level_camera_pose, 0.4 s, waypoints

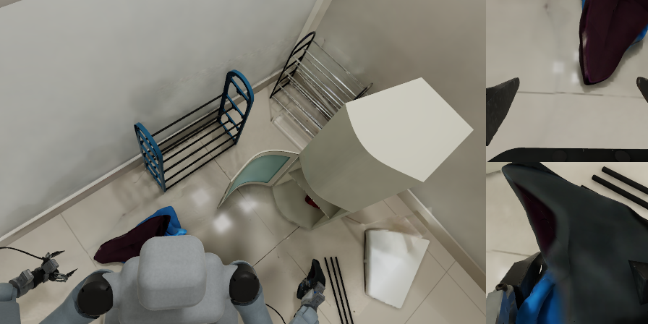R 697 1695 44, 43 72 54, 78 0 -62, 64. L -468 1632 124, 55 67 50, 67 0 -74, 100. Camera 1804, 18 91 37, 98 -19 0
R674924261543572554578500438064 L383908281555567550567500426100

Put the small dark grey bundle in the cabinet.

R661894280543553574586501450024 L383908281555567550567500426101
